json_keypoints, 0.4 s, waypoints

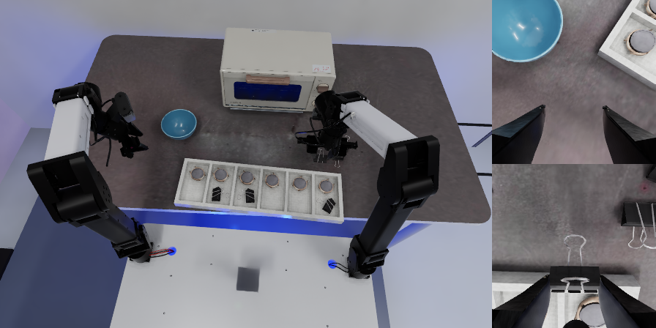R 310 -205 69, -1 1 -100, -4 -100 -1, 40. L 283 333 139, 24 -41 -88, -87 -49 -1, 49. Camera -175 11 857, 49 2 -87, 6 -100 2
{"right": {"points": [311.8, -206.5, 188.8, 311.3, -174.7, 69.3, 309.0, -234.8, 68.4]}, "left": {"points": [254.5, 382.0, 244.2, 253.1, 315.8, 138.3, 313.3, 349.9, 138.8]}}

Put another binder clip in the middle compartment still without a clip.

{"right": {"points": [199.1, -81.3, 189.9, 199.4, -55.9, 70.0, 198.4, -105.1, 69.7]}, "left": {"points": [254.5, 382.0, 244.0, 252.7, 315.5, 138.2, 313.6, 350.0, 138.6]}}
